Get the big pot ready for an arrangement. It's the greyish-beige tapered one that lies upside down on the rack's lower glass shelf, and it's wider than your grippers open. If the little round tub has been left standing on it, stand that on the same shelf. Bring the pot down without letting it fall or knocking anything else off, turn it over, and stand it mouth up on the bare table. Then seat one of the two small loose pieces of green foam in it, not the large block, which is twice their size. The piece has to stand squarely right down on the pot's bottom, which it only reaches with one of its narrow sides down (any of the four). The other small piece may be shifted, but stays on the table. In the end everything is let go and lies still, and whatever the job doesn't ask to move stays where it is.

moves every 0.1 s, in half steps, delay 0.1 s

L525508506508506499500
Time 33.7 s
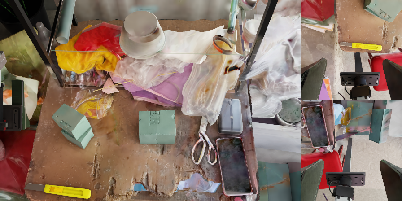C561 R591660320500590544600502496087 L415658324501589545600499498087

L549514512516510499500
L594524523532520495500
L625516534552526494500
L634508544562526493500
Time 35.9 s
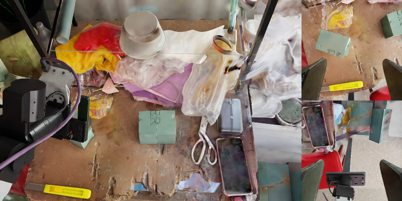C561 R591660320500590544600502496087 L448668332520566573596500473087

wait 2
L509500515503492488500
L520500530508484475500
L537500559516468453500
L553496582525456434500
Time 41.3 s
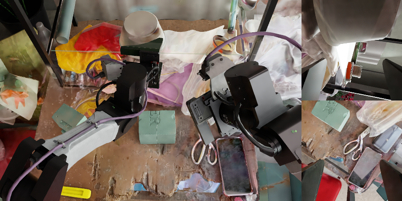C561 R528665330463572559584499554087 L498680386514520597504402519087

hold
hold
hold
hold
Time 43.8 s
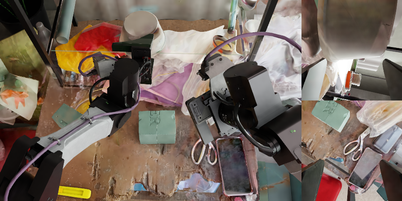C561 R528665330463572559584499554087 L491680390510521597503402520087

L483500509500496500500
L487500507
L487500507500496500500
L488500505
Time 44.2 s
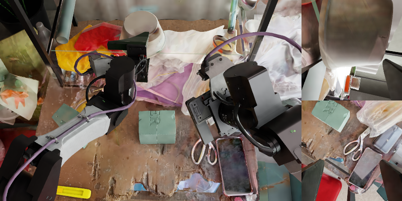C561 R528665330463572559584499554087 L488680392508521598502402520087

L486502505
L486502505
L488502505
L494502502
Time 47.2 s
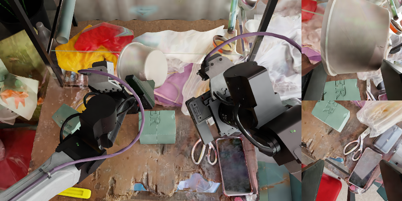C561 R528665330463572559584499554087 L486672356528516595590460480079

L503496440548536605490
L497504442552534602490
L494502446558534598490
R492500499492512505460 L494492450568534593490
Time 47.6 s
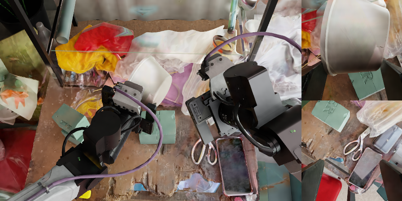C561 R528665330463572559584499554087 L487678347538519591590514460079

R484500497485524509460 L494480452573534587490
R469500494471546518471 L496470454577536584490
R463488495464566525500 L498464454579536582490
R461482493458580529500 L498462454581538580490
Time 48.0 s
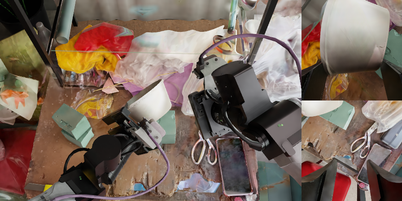C561 R524668330466577555589508544045 L485686340546519587562563453079

R463484489452588532500 L500464454581538580490
R469494486450588530500 L501466456578536576490
R471502484450586528500 L503464456574536572490
R476526496462568521500 L505458461565530555490
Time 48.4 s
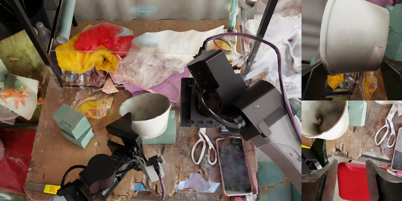C561 R515667330473584548596529505044 L484691334554519582519592466079

R479544510471552514500 L505454467555526540490
R487550517485534507500 L508450477542518521490
R488554523490520503500 L507452483531512508490
R492534523498512502500 L507452485524508498490
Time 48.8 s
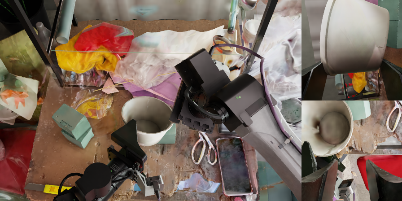C561 R512674330478589540592533478044 L484692331559519579492598482079

R490512525504508504500 L505454486519508492490
R494498521506506504500 L503458488517506491490
R497496516506506504500 L501460488515506491490
R499496514504506502500 L501464490511504491490
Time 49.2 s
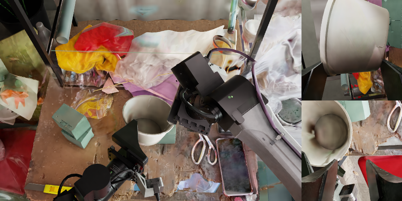C561 R511677331479590539591533475044 L484690330560516578490599487079

R499496514504504502500 L504474494508504493490
R501496512504504502500 L502488496504502496490
R501496512
R503498510 L500506500
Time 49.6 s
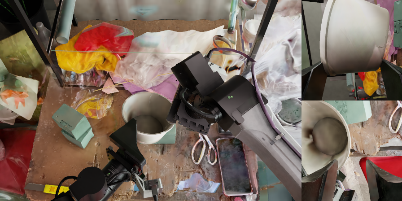C561 R510677331478589540591534475044 L484685329562510578494599492079

R502498506 L500504500
hold
hold
hold
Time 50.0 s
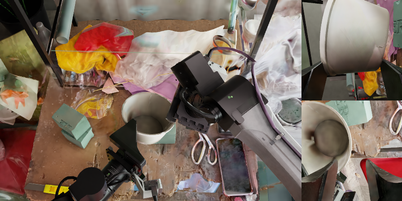C561 R510677332478589541590534474044 L484686329562510578494599492079

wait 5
R493518509506500500500
R487536515510500499500
R489540515510500499500
R489536517508500499500
R483520519510500503500
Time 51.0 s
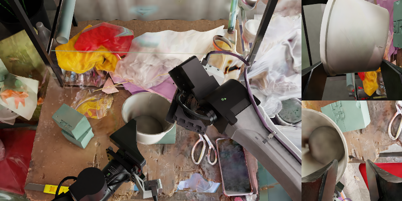C561 R510683334480588542591533474044 L484686329562510578494599492079

R483520517508498503500
R487526511506498502500
R489528507
R491528507
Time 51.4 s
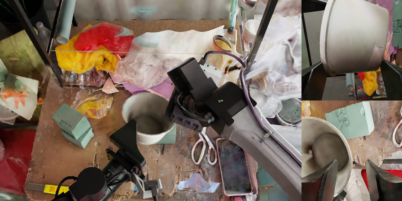C561 R508685337479586546590535475044 L484686329562511578493599492079

R491526507
R491528507
R492530505
R496526502
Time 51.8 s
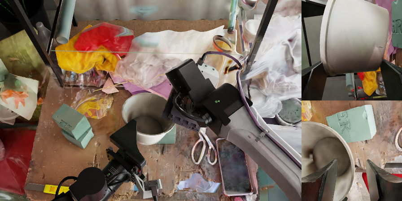C561 R507687339478586547590536475044 L484686329562511578493599492079

R498520498
R498516496
R500516496
R500516494
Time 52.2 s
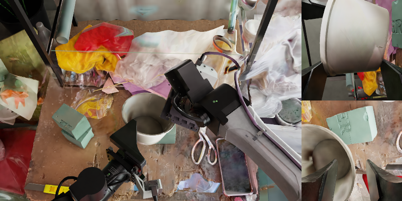C561 R507688340478585547590537475044 L484686329562511578493599492079

R502516494
R502512494
R500504496
R498500498
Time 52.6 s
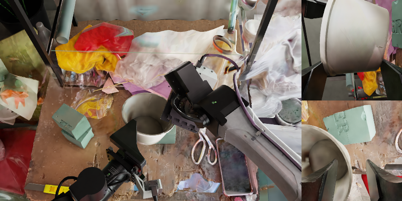C561 R507690339479586546590536475044 L484686329562511578493599492079

hold
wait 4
R500500500500500500460
R500500500500500500460
R500500500500500500474
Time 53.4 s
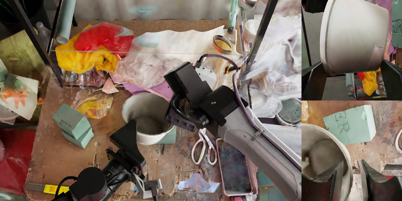C561 R507690339479586547590535476017 L484686329562511578493599491079

R502500500500502500493
R502500500500502500494
R502500500500502500494
L500498502502500500514
L500498502502500500509
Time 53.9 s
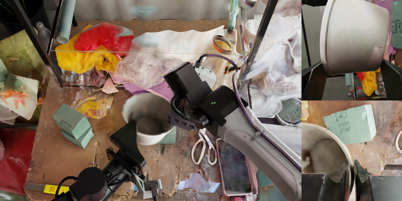C561 R507690339479586546590535476007 L484686329562511577493599491079

L500498502502500500508
hold
R498496500
R498496500
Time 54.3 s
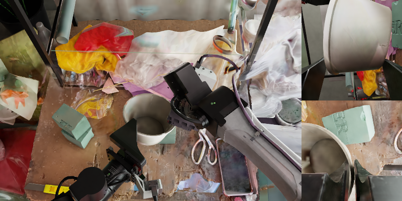C561 R507691339480586547591535476007 L484686329562511577494599491086

R498496500 L482498479
R498496500 L464494457
R498496500 L437488441491500509500
L419486438479500518500
R500496502 L410496475451498542500
L413530511419500571500
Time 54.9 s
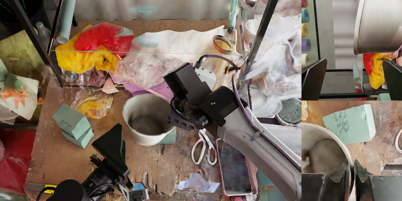C561 R507691339479586546590535476007 L476673321563505578498600496086

L412556535397500588500
L408584529379504598500
R506500473508504493493 L390598525370500603500
R512502449517508487493 L373596518368496603500
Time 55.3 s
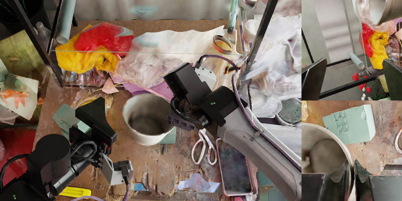C561 R507691339479586546590535476007 L467664330554533578479594475086

R520516400530514476493 L353602516370486605500
R526508374546520470493 L338602509374480606500
R523540410546522478493 L345618492383480599500
R521576460539522489493 L355624469393480591500
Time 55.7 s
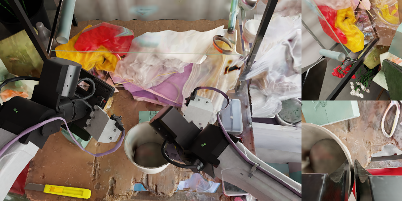C561 R508698319493584554595522479007 L451669349520584551450553432086

R519594509528522498493 L390616434413488565500
R512588525520518502493 L424594426433494543500
R494562529517512509493 L446560428452498528500
R488554525513508507493 L459542437463498519500
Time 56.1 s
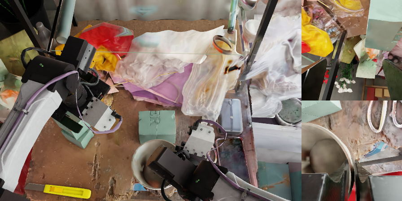C561 R512713315502578563595519474007 L440683350493597525445517418086

R493534519510506505493 L463538441465498517500
R497518514508504503493 L466538445465498517500
R501506510506504502493 L466538445467498517500
R503506508 L466538447467496515500
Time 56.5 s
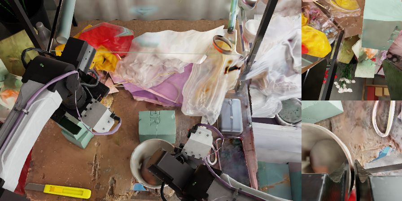C561 R511718317501576565594522473007 L440684349492597523444514418086

R506508504 L470534450471498514500
R506508504 L477522458475498510500
R508508501 L485512465483500507500
R506508500 L492504475488500505500
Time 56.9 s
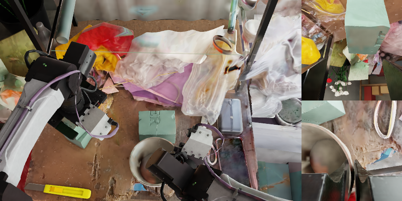C561 R511718317501575567593524473007 L437688346487598514445505417086

R504506500 L495500484492500503500
L497500490
L500498496
hold
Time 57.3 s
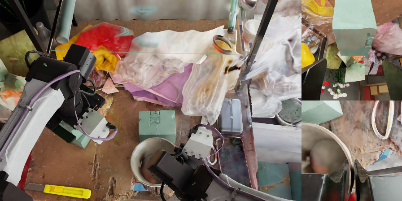C561 R511719317502575567593522472007 L435688343485598509445499417086

L502498504
L502498504
L502498504
L502498504
L502498504
L502498504
L502498504
L502498504
L502498504
L502498504
L502498504
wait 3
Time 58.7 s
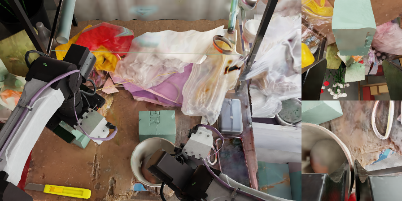C561 R511719317502575567593522472007 L435688343485598508445499417086

hold
R500506500 L500520502
R500510500 L500538502502502500500
R500510500 L500542500
R498510500 L500540502
R496506502 L500528506508502497500
R496506502 L500526506508502497500
